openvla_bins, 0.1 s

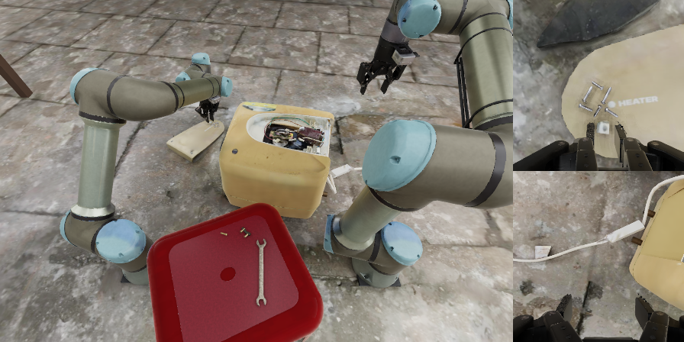R 390 -269 823, 0 62 79, -99 12 -9, 70. L -244 -269 1269, -2 67 74, -70 52 -49, 24. Camera 888, -1 -61 -79

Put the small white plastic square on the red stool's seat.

128 128 128 128 128 128 204 129 128 128 130 129 129 69
